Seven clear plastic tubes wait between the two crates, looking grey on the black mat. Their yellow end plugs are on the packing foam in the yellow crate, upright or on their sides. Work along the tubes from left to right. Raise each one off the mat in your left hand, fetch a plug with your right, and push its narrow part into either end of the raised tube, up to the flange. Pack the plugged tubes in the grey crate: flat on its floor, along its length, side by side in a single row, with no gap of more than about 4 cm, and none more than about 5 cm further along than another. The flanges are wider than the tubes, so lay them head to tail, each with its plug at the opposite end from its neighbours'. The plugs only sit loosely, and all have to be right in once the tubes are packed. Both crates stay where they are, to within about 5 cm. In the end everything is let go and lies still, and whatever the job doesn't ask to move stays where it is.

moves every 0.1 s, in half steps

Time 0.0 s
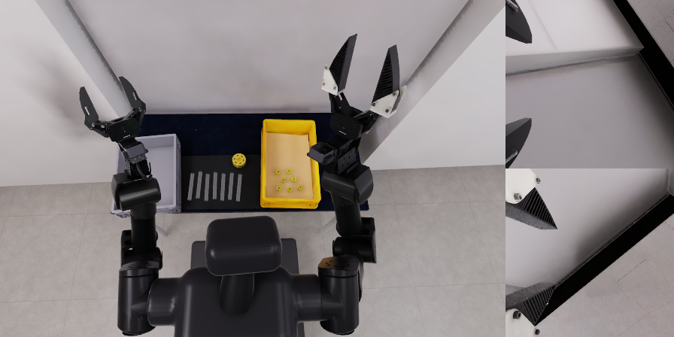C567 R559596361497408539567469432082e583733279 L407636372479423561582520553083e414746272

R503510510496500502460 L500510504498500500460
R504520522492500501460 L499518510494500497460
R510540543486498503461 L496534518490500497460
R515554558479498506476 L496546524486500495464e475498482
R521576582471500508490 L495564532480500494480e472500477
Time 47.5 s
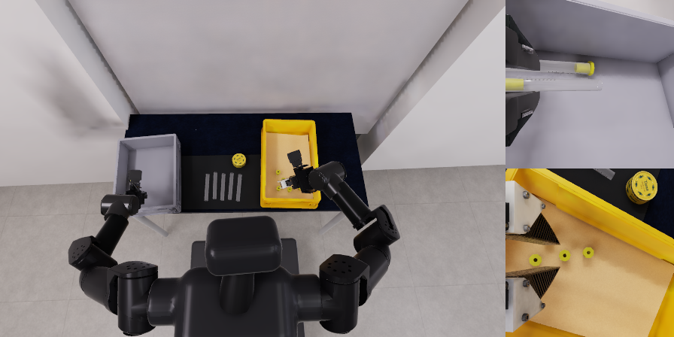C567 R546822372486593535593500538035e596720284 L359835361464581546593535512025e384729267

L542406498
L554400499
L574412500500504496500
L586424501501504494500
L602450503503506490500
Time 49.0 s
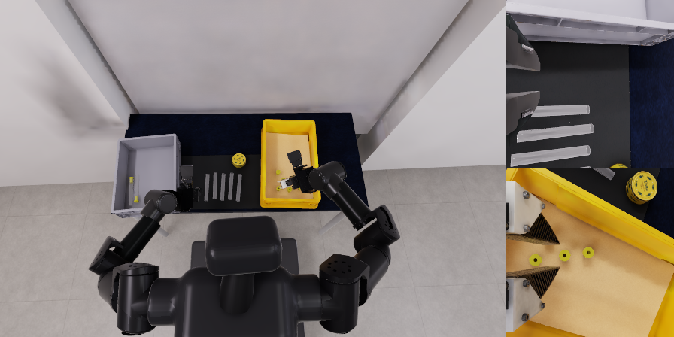C567 R546822372486593535593500538035e596720284 L436820360494586550600506502025e395740264

L576550501499504488500
L548534504501502492500e534520501
L532522503501502494500e526516498
L514510499
hold
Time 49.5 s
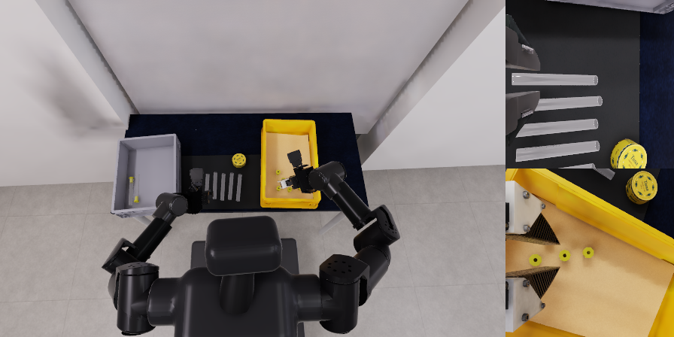C567 R546822372486593535593500538035e596720284 L446827360500587550600500500025e402744264

hold
L498498504
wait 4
R497508506 L499508508
R495516512 L499518514
R492532517 L500534524
R490544523 L497548534
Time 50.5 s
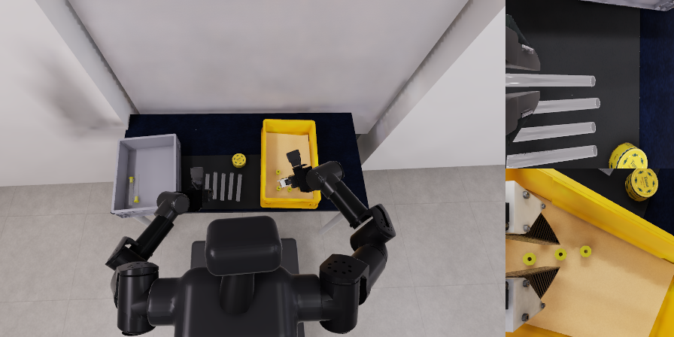C567 R545827375486592535593499538035e593721286 L446832364500586550600500500025e405745267

R488548521 L497550532
R486544519 L496548526
R489536515 L498538520
R491530511 L498532518
R493520507 L499522514
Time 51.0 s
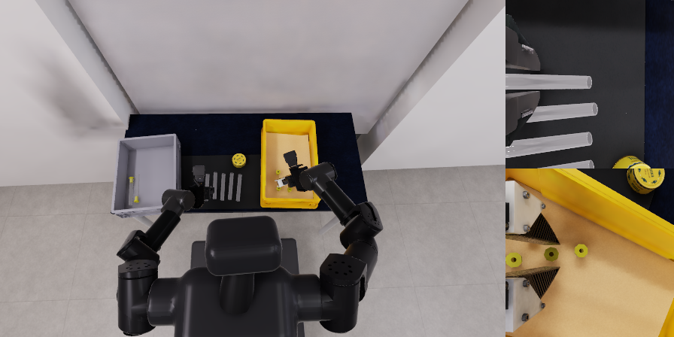C567 R543836379486593535593500538035e586724290 L446842370500587550600500500025e411745274

R495512506 L499514508
R496508500 L500508502
R499508494 L502506498
R501506492 L502504496
R501506492 L502502496
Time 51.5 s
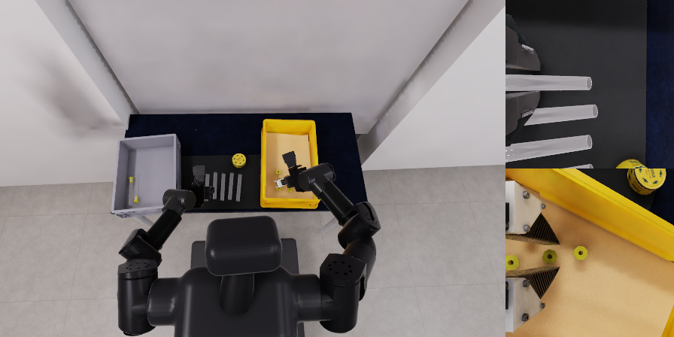C567 R542838379486592535593500538035e585724290 L445844371500587550600500501025e413745275

R502504496 L502502496
R502502496
R502502496
R502502496
R502502498
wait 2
R500500500498500502492
R500500500498500502492
R502498502500500500494
hold
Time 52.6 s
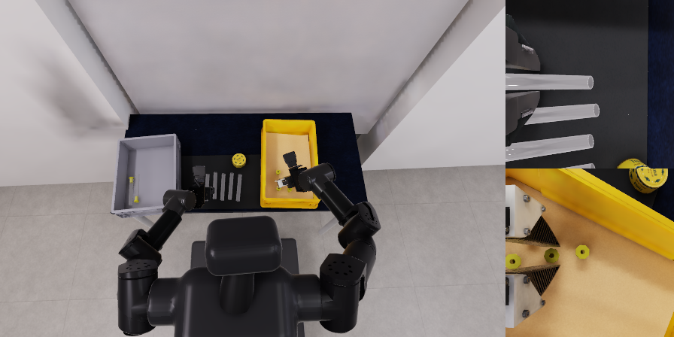C567 R543838379486593535593500538029e585724290 L446844370500587550600500500025e413745274

hold
hold
hold
R500500500500500500481 L500500500500500500483
R500500500500500500481 L500500500500500500483
R500500500500500500485 L500500500500500500487
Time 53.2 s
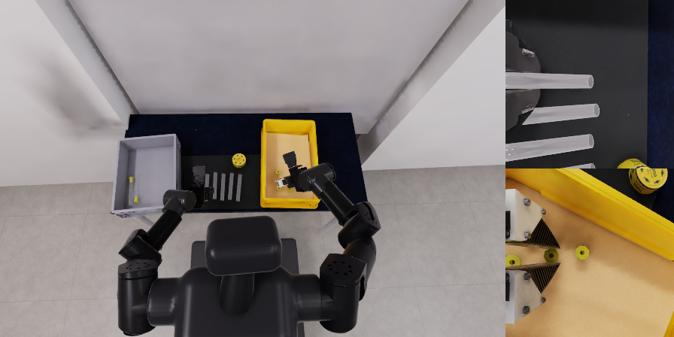C567 R543838378485593535593500538023e585724290 L446844370500587550600500500019e413745274

R500500500500500500487 L500500500500500500490
R500500500500500500487 L500500500500500500490
R500500500500500500487 L500500500500500500490
R500492498 L500492500
R502486498 L500484498
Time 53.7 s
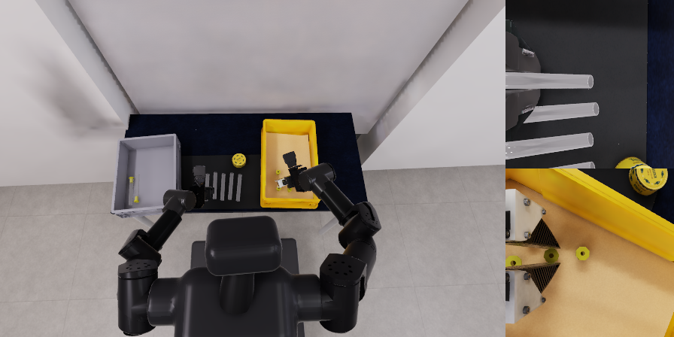C567 R542837378485593534592501538023e586724290 L446843370500587550600500500019e412745274

R502470496 L499472494502502500490
R501456492500502502490 L501462492504504500490
R491440491499502506490 L507454487508512499490
R485430487499504508490 L511450485512518497490
R473422486499504512490 L514454479514526495490
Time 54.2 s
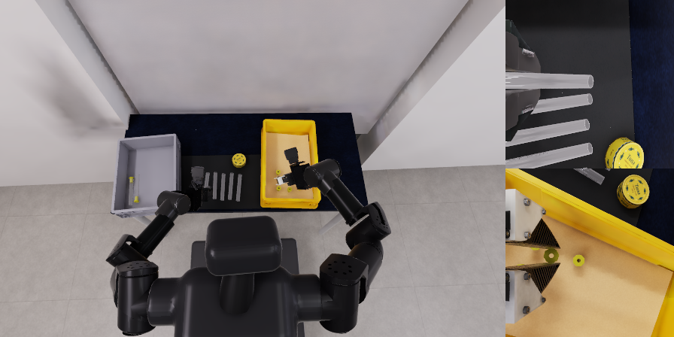C567 R540825376482592534593505536023e590722288 L447834368504584555600500493019e404744269

R463422485499504516490 L520458478519530494490
R451432486498506520490 L518460475521532494490
R443442485496508524490 L523464472521534494490
R433460482496508528490 L520468474521534494490
R427474484495510532490e492528475 L518474473521534494490
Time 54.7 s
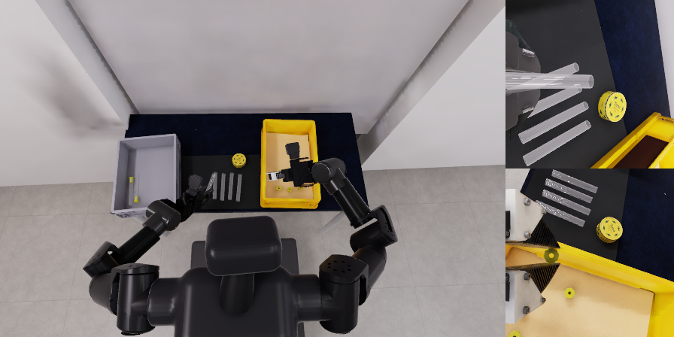C567 R524807373464587534592527529023e593722284 L452822362530570565592498461019e390737259

R419488481493510534490e484536473 L514482477520532496490
R409496480493510538490 L514486477518532496490
R408496478493512538490 L512492479518532496490
R416494479493512536490 L506496480520532496490
R414486476493510536490 L506500480520532496490
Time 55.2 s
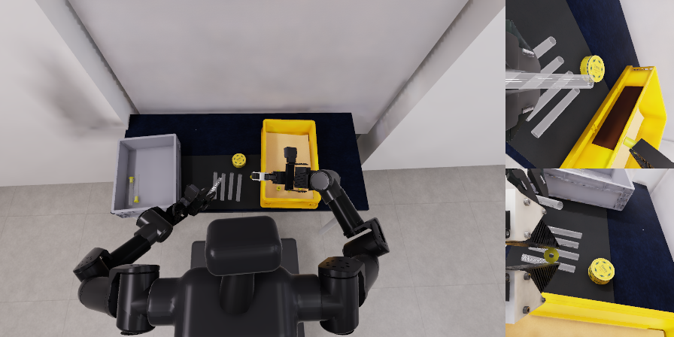C567 R505803371443575535582554520023e590729278 L457817357551556565578502437019e385734255

R414478476493510538490 L504502480518530496490
R418476475493510536490 L504500482518530496490
R424480473493510532490 L505498484520530496490
R432490474494508524490 L503498490516526495490
R438498475494506520490 L501498494514522497490
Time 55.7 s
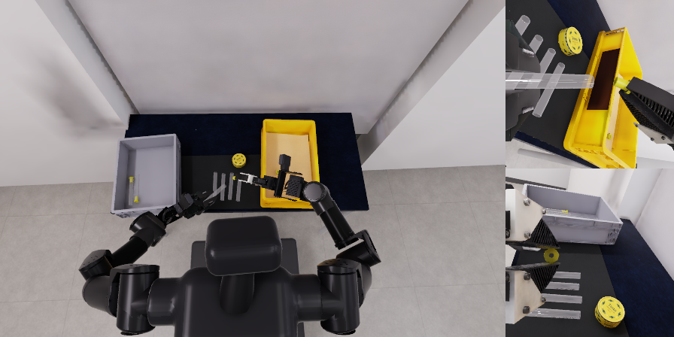C567 R486797367428558537565575510023e585736271 L460816352572541556557511419019e387736256

R452506478497502512490 L498500498510516499490
R466514481 L498502500506510499490
R479514488 L498500502504504500490
R485510493
R492506497
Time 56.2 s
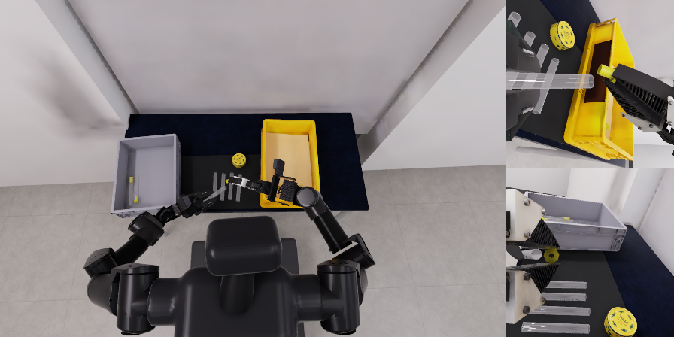C567 R478799363425555537561578509023e581739269 L461816351577537553551515415019e390738258

R496502498
hold
hold
R499504490
R496504480
R494506475500502498490
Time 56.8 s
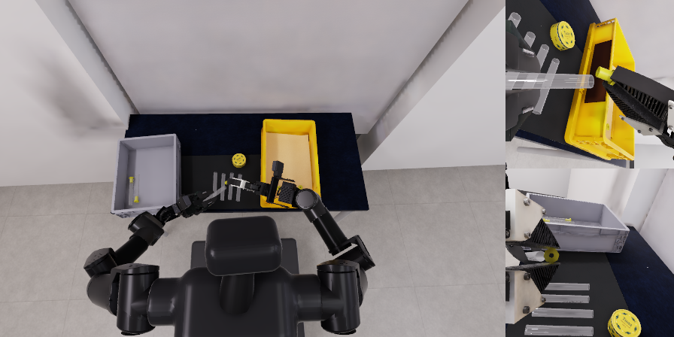C567 R477799361425554538561578509023e581740267 L460816351577537552551515415019e390738258

R496508478
R493510483
R495510490
R495508492
R493506491
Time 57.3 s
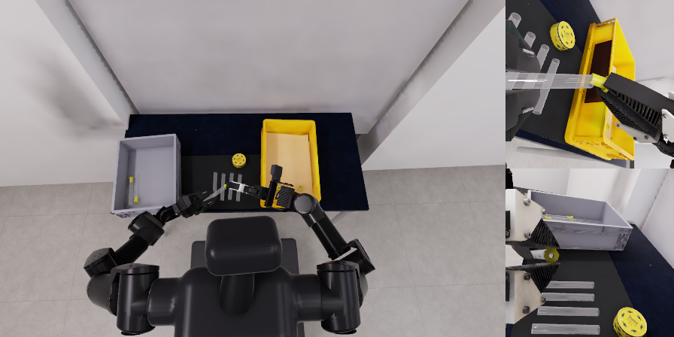C567 R476801358426555538562578508023e581741264 L460816351576537552551515415019e389738258

R495504490
R497504486
R497504486
R495504486
R497504490498496498490
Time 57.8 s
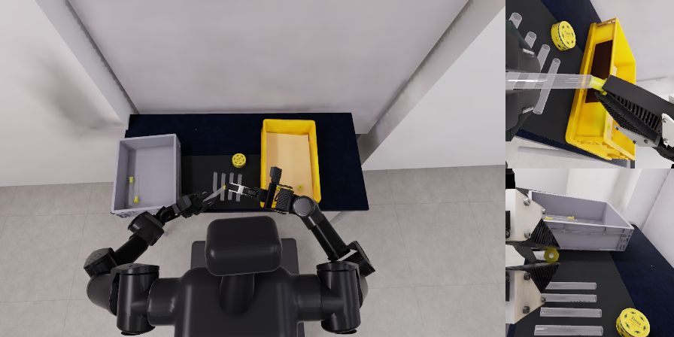C567 R475801357426555539562578508023e581741263 L460816351576538552550515415019e389738258

R497508492496492500490
R495506494492486499490
R492504495488484497490
R492504499486480497490 L498498504
R490504501484478497490 L498498504
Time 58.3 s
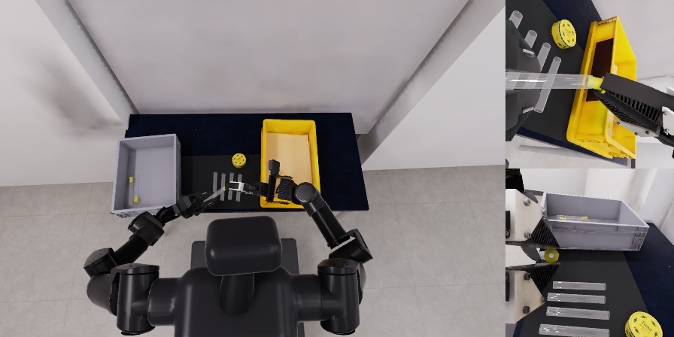C567 R474802356423558524562578509023e579737274 L460816351577538552550515415018e389738258

R492504503484480497490 L500496504
R489504507486480497490 L500496504
R490504505488484497490 L498498504
R492504503492486495490
R490508499496492498490
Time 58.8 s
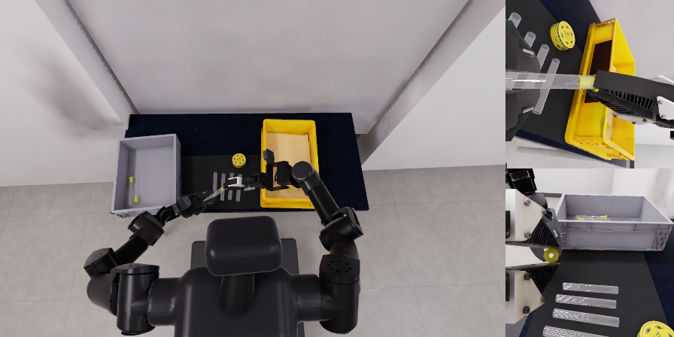C567 R472804357421561507562578509023e572730290 L460816351576537553551516415018e389738258

R488510497
R492510495
R496506496 L502502496
R498504496 L504500496
R500504496 L504500496
R500504496 L504500496
R500504496 L504500498
R500502496
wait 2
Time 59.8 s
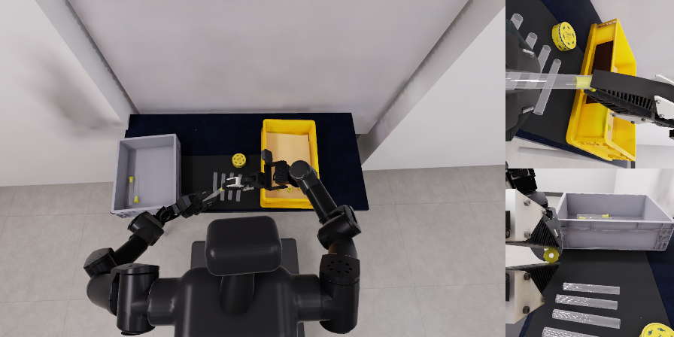C567 R471805357421562506562578509023e571730292 L460816351576538553551515415018e389738258

R498502498500500500514
R498502498500500500514
R498502498500500500511
R500498504500500500506 L492506497
R502496504 L492508497
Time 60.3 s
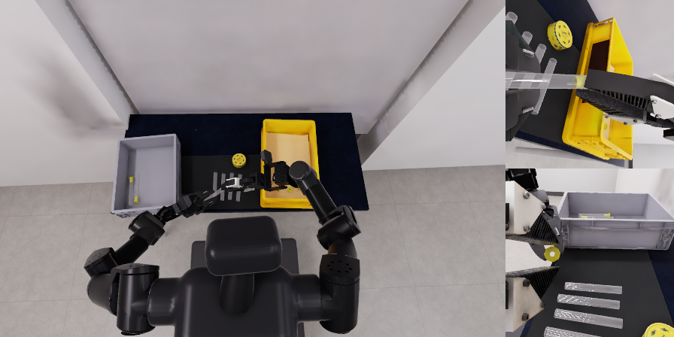C567 R470805356422562506562578509035e570730291 L461815352577537552550516415018e390738258

R502496504 L494506497
R500498504 L496504498
R500498502 L496504498
R502498502
hold
R510492501 L498500500
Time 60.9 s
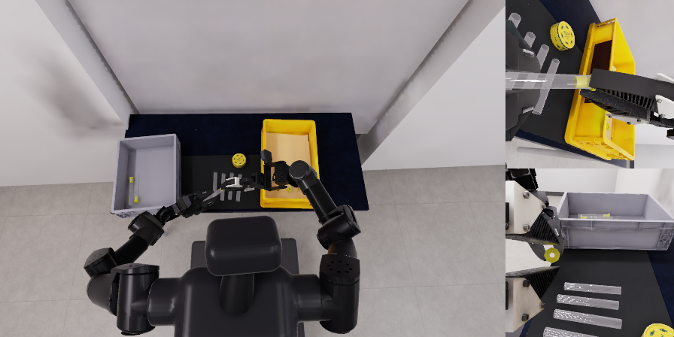C567 R471805356422562506562578509035e571730292 L460816351577537552551516415018e389737258

R518486502 L496498502500496502490
R538482507502500498500 L483496507495488506490
R551482510503500494500 L477490508491482507490
R574494522507500487500 L469482513489474509490
R588502530512498481500 L463480515487468511490
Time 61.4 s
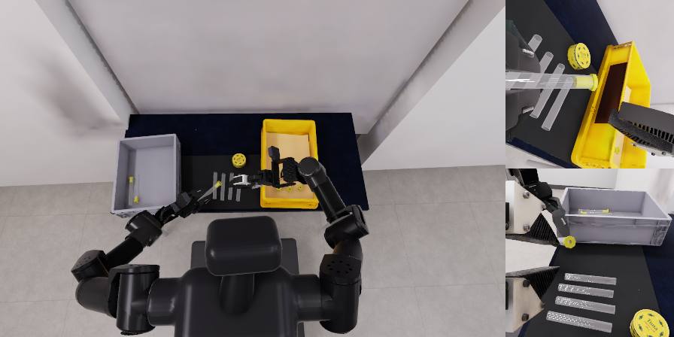C567 R482802358425566507566574512035e577727292 L452815354563547562564514425018e383732255

R603516541515496471500 L456476516485464513490
R608526547517496465500 L456474516485462513490
R604524549521494464500 L456472518485462515490
R599522545521494464500 L454474518485462515490
R595518542519494464500 L450472522485462515490
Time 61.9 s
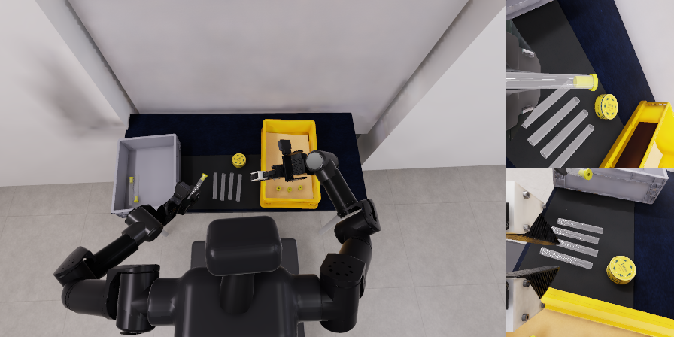C567 R508808369448584516584547525035e583722294 L437812358529565570586515451018e376725253

R591516542519494464500 L444472523485462515490
R587516542519494464500 L429476526487464515490
R585518539519494466500 L418482525489464513490
R579526535517494469500 L396488523489464513490
R575532533517496471500 L382494522487464513490
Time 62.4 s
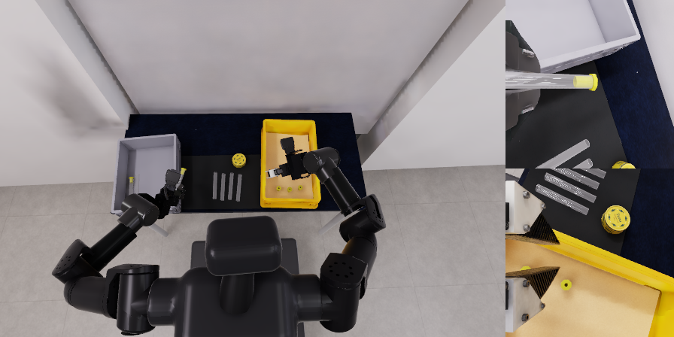C567 R530815379475592529593514535035e586719294 L415809362496576565595522480018e377725258

R560534525512496477500 L372496521487464515490e509508515
R547536518510496483500 L370496521487466513490e514510519
R533528511505498488500 L374504517487466511490
R524520506503500492500 L372510517489468513490
R512510503 L389534512491476509490
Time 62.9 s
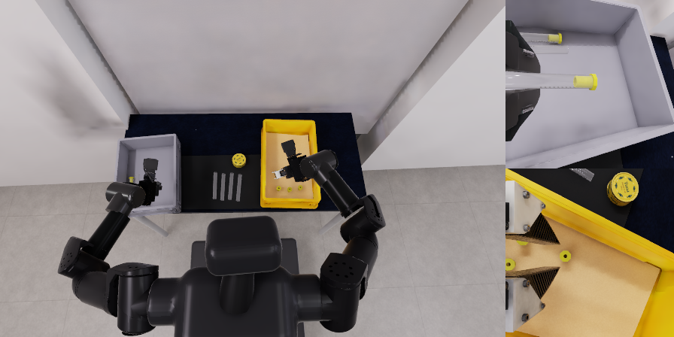C567 R539821383486593535593501537035e586719294 L382811366470581550594533504018e380726263

L397552509494482505490
L422578501496490504490
L440590501
L462596495
L470588495
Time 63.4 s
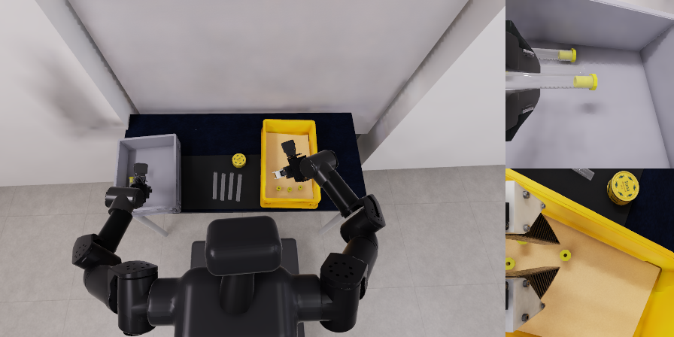C567 R540821383486593535593500537035e586719294 L365832367465581547593535509018e386731269

L486568499
L494552497
L498530502
L500518502
L501506506502498500514
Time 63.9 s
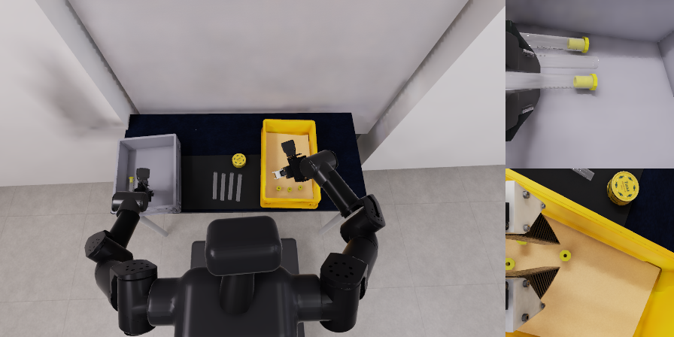C567 R539821383486593535593500537035e586719294 L364842366465581546593535509019e393734273

L504502504502498500507
L504500504500500498505
L504500502
L504500500
hold
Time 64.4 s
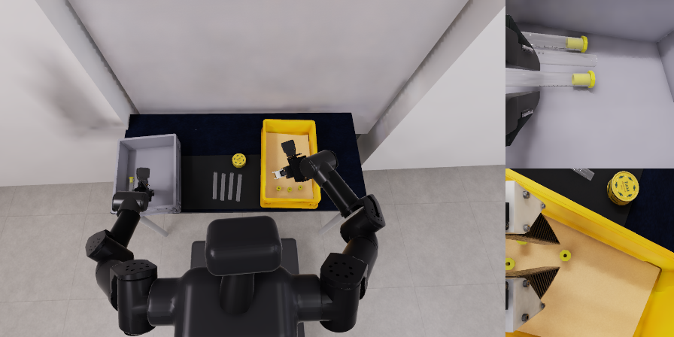C567 R539821383486593535593500537035e586719294 L364842367465581546593535510025e393734273

hold
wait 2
L502496500
L502490500
L502476498
L502462498
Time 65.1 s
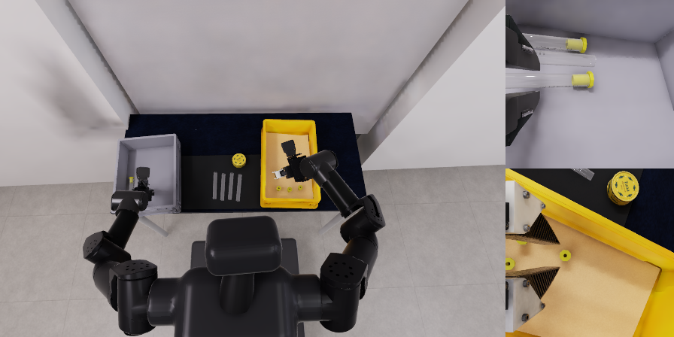C567 R539821383486593535593500537035e586719294 L365839366465582546593534510025e390733271

L514440497
L526424496
L544410498
L556404497
L575416496502504496500
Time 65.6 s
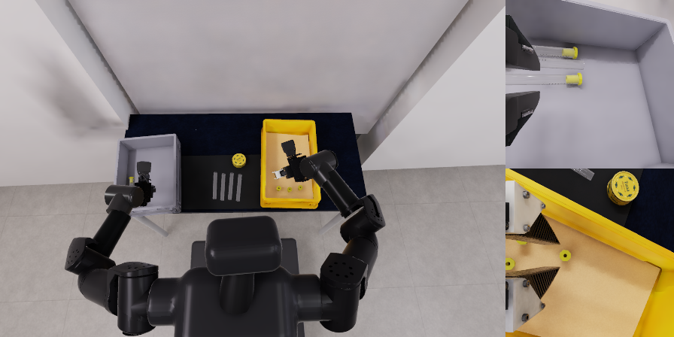C567 R539821383486593535593500537035e586719294 L375819364465582545593534510025e383729265

L587430495503504492500
L603458495503504488500e513522485
L611476496503504486500e527534488
L625494489502504482500
L621496490503504484500
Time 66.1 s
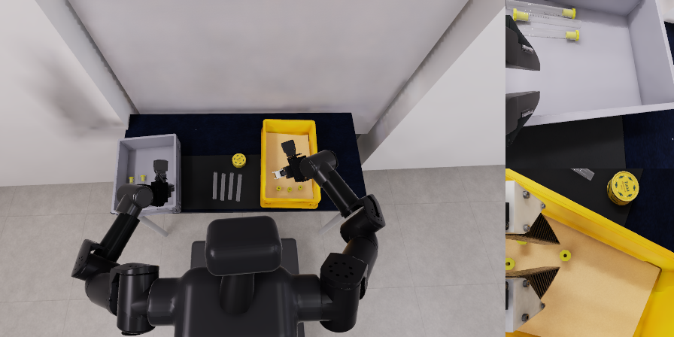C567 R539821383486593535593500537035e586719294 L403811361476585548597523507025e387734262

L623506491503504484500
L623512491501504484500
L621526488501504484500
L619534490501504484500
L616544486499502486500
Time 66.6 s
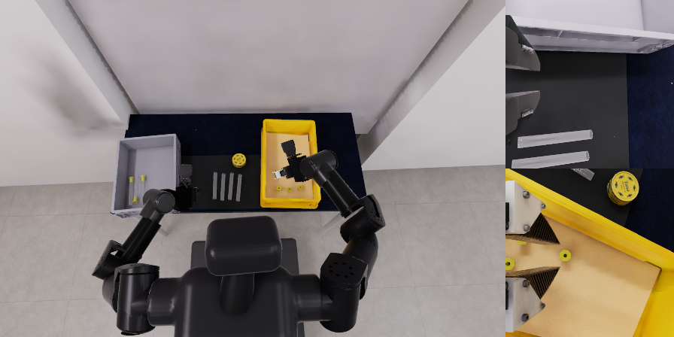C567 R539821383486593535593500537035e586719294 L431816359489586550599511504025e397742261

L611550488501502488500
L596548486501502490500
L582542485499502490500
L555528493501502494500
L539520495500500496500e530514497
